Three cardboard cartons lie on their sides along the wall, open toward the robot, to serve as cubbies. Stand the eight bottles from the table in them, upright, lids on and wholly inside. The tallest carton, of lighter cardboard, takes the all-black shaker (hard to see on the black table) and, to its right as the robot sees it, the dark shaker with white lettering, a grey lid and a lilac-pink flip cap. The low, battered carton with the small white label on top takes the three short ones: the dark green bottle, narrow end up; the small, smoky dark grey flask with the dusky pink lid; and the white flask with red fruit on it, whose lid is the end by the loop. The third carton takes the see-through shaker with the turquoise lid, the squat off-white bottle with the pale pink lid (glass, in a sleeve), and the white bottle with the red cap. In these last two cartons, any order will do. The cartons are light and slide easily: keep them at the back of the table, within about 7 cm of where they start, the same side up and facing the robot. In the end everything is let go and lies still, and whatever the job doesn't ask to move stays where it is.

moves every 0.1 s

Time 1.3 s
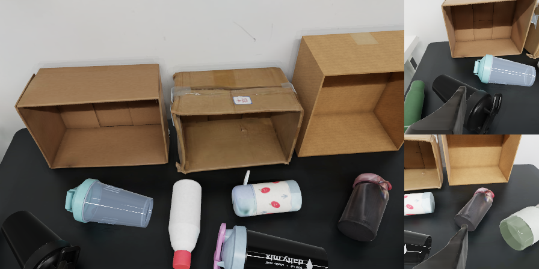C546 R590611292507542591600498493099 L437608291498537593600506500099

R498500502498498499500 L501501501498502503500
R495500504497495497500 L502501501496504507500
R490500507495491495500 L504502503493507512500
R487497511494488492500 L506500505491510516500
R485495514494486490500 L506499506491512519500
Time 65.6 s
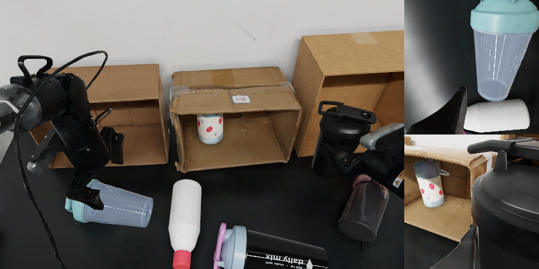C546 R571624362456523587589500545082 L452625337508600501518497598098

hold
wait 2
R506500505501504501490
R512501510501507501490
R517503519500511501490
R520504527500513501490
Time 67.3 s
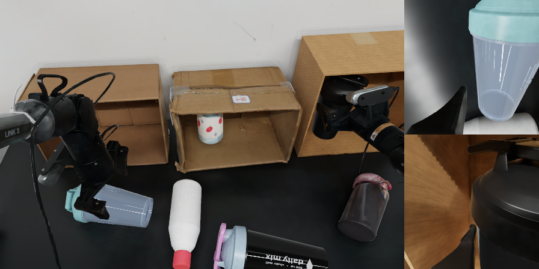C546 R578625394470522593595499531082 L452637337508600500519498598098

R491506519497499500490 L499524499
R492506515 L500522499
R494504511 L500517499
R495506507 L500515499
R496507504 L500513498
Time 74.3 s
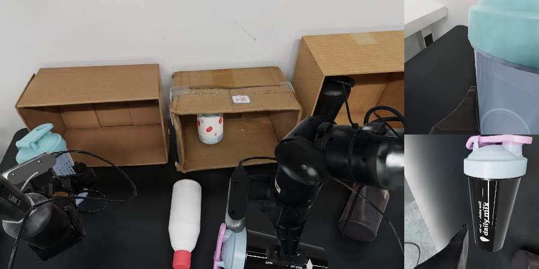C546 R531624308501600504516496599098 L421633348460545580587490549077

R500508492496498498500 L496489516507501506490
R500507493496498498500 L498488513507501505490
R500506493496499498500 L499487511506501503490
R500505494496499498500 L501486510506501502490
R500504494497499499500 L501487510505501502490
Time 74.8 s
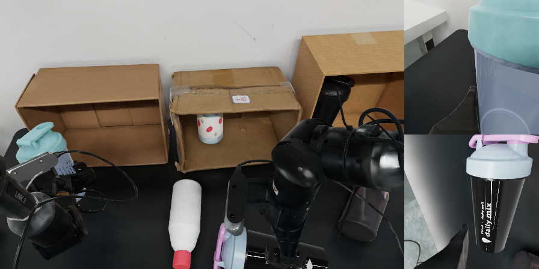C546 R531625308502600503515497599098 L420634350459543580587493549077

R500503495497499499500 L501487510505501502490
R501503495497499499500 L501487509505501502490
R501503495 L501489507505501501490
R501502497 L501492505503501501490
L501495503
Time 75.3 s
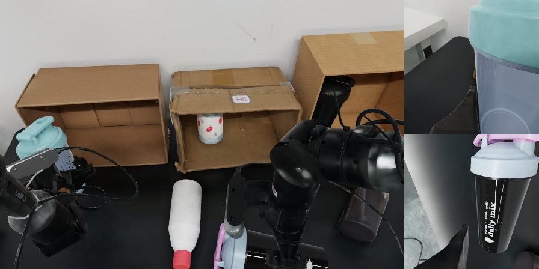C546 R531626306503600501514499599098 L420631352459539582588492547077

L500497502
hold
hold
L496502508502501502490
L492505516503502505490
L490509528504502509490
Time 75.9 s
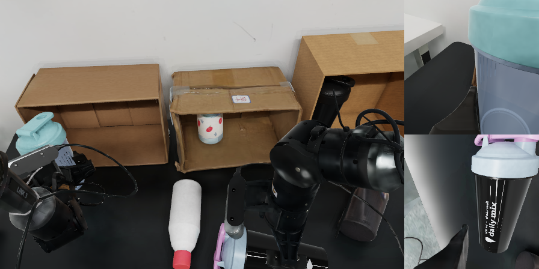C546 R531626306503600500514499599098 L419631356459535584588494546077

L490513535505502511490
L493511526503502508490
R499505500 L496508528503502506490
R499510501 L498505533503501505490
R499510501 L499504527502501504490
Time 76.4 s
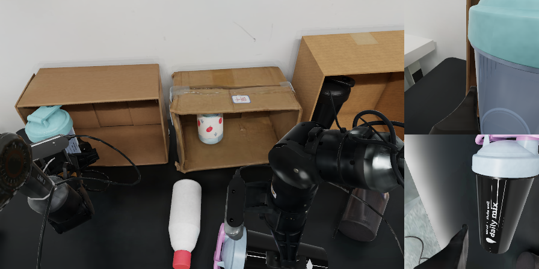C546 R531627306503600500514500599098 L417633369458525587590499544077

R499516501 L500505529501501503490
R498522501 L500507533501500502490
R499519501 L500507527
R499522501 L499507528501499501490
R499524501 L497506527501499500490
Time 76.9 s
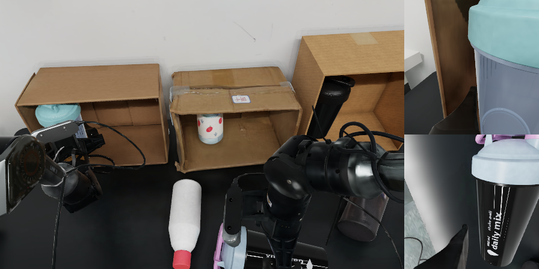C546 R531634306504600499514500599098 L417633382458519589591501542077

R499524501 L496506526501498500490
R499524500 L495506522
R500521500 L494505519500498500490
R500520500 L494505516
R500515500 L495505512500498499490
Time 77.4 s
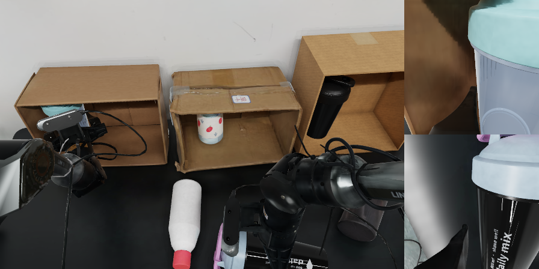C546 R531642306503600499513500599098 L416634391457517589590500543077

R500513501 L497507507
R500511501 L498508503
R500511500 L498510501
R501511500 L499511500
R501511499 L499512500
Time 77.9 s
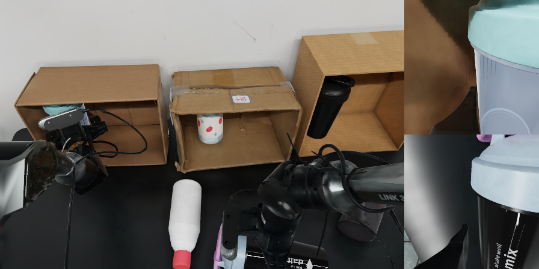C546 R530646307503600499513500599098 L415635393457516589590500544077

R501510499 L498511500
R501507500 L499508500
R501505500 L499507499
R501503500 L499506499
R501502499 L499506499
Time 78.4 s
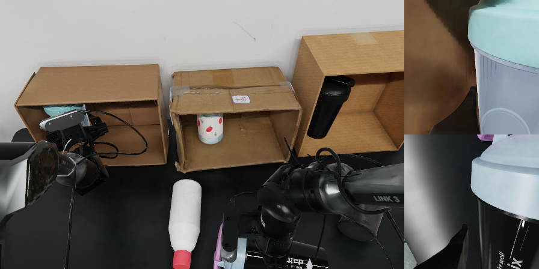C546 R530648306503600499513500599098 L415636393457517589590500544077

R501502499 L498506499
R501502499 L499505499
L499503499
L499502500
hold
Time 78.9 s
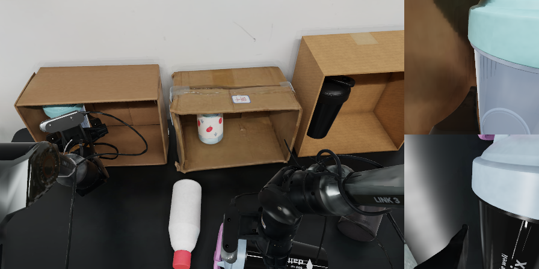C546 R530649306503600499514500599098 L415637393456517588589500545077

hold
hold
hold
R500500501500500500465 L500500500500500500517
R500500500500500500465 L500500500500500500517
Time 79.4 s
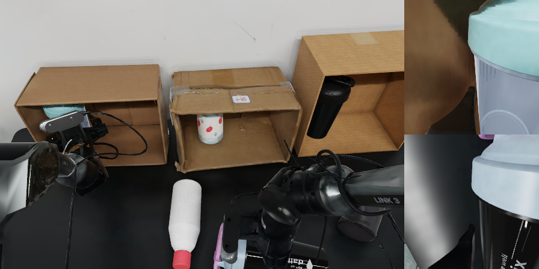C546 R530649306503600500514500599085 L415637393456518588589500545080

R500500500500500500479 L501500500500500500513
R500500500500500500483
R500500500500500500483 L501502499
R500500500500500500483 L500502499
L503501494
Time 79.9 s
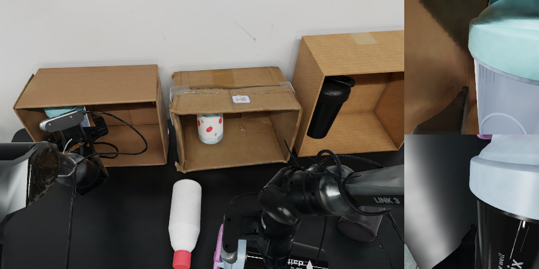C546 R530649306503600500514500599081 L415637393456517588589500545093

L506501489
R501487501 L510501481
R501475501 L513499477
R507463504503503501490 L517496473
R512455508505506502490 L518496470
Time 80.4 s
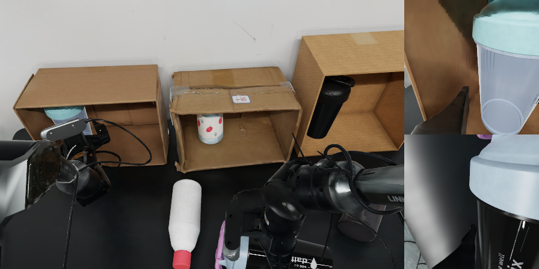C546 R531643306503600501515499599081 L418637385455518588589501545093

R509465509505505502490 L514496478
R519472512506508502490 L511496479500501499500
R528476514508510502490 L510495478499501499500
R532476516510511503490 L510496477
R533474517512512504490 L510495478498502498500
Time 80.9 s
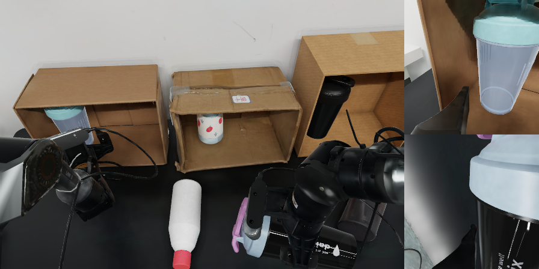C546 R540633310501600509526491596081 L422635376456519588590501545093

R533473519513512505490 L508495479498503498500
R533472519513513505490 L507494479497503498500
R535472520514513505490 L506493480497505498500
R536473521515513505490 L507492481496507498500
R534475520515512505490 L507493483496507498500
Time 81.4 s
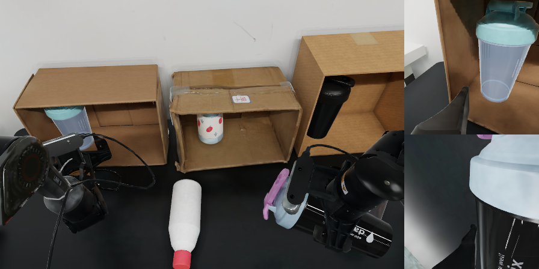C546 R553625315499597523541479589081 L423632369459522589591500542093

R534478522515512505490 L506493482495508498500
R535479524516513505490 L504493480494509498500
R532482523515512505490 L504494482494509498500
R533483524516512505490 L504494481494510498500
R534485526517512506490 L504493480494510498500
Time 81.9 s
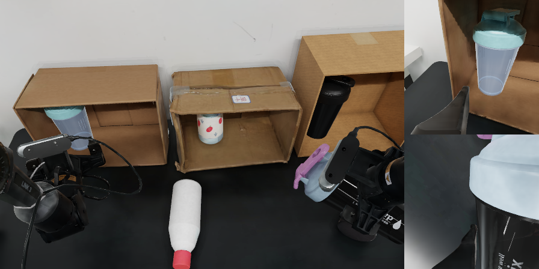C546 R567620323500592540556467576081 L424627363469526591595500532093

R530486524516510505490 L504495481494509498500
R531486525517511505490 L505494481494510498500
R534485526518511506490 L505493480493510498500
R530485524517510505490 L505495482494509498500
R532484525518510505490 L505495481493510499500
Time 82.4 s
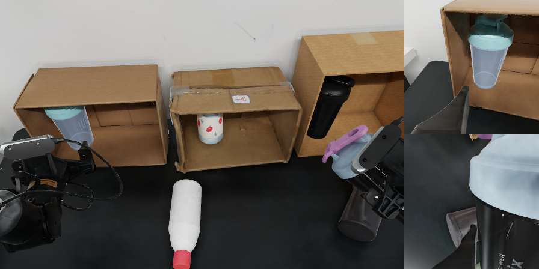C546 R581618331502582557570458558081 L425621356481532593598500520093

R534484526519511506490 L505495478493510499500
R532484524517510506490 L505496479493509499500
R532486524517509506490 L505501485495506499500
R535489525518509506490 L504505491496503499500
R533490523516509506490 L503506494497502499500
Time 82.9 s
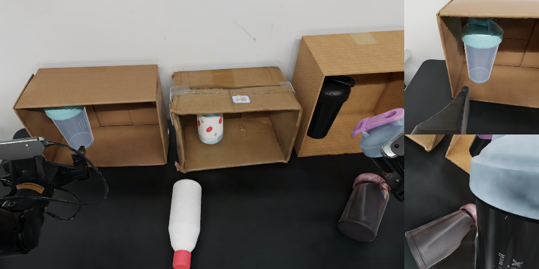C546 R595616339506570571580454538081 L426618351489536593599500512093

R533491525517509507490 L502506495
R534492527518509508490 L501505495
R532492526517508508490 L502505496
R529494526516507509490 L501504496
R525495526515506509490 L501503498
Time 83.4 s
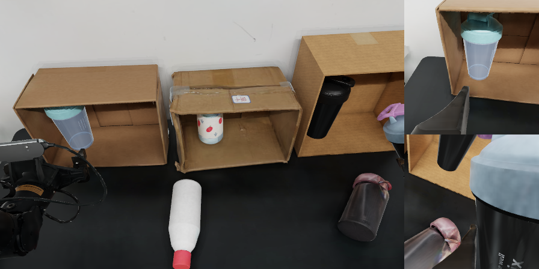C546 R606619347508559581589459521081 L426619350490538592599500511093

R522494526515506508490
R519491524515505506490
R515490523514504506490
R513489521513505506490
R510489519512505506490
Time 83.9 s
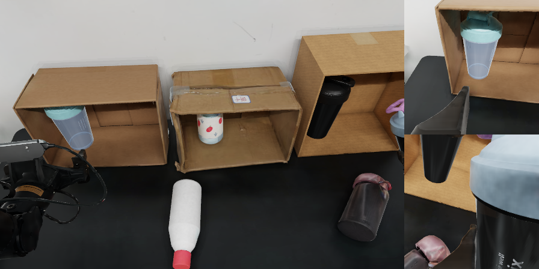C546 R611622353507551586593465512081 L426619350490538592599499511093

R510488517511504505490
R510489516511504505490
R510489516510504504490
R509488516510504504490
R509487514509503503490
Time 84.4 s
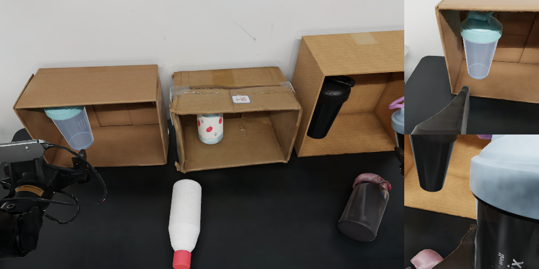C546 R612624356507547588595471508081 L426619350490538592599499511093

R508486512508503502490
R507485510507502501490
R507485509507502500490
R507485508506502500490
R507484508506502499490
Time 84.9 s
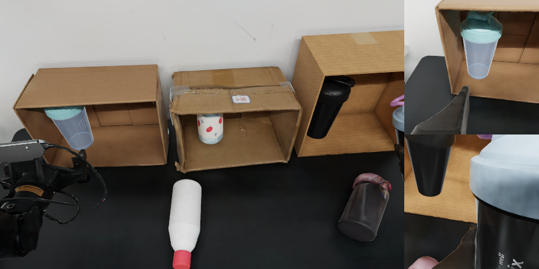C546 R612623358508544590596472505081 L426619350490538592599499511093

R506487506505501499490
R504490504504501499490
R502494502
R500497501
hold
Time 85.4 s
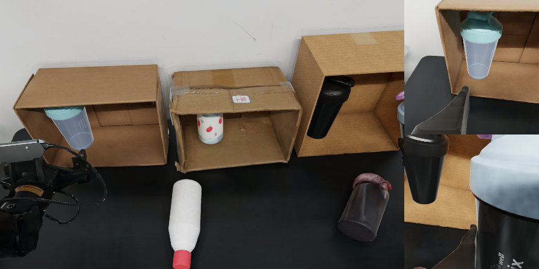C546 R614621359509541591596472503081 L426619350490538592599499511093

hold
hold
L503500499500502503500
L505500499499504506500
L511500498498509512500
